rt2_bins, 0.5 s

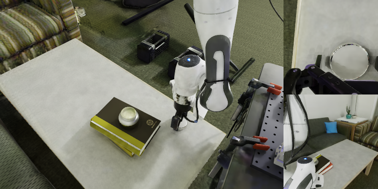R 375 -75 8, -8 1 -100, 2 100 1, 89. Camera 254 452 771, 35 -57 -75, -85 -53 0

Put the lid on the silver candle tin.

0 128 128 128 128 129 128 114
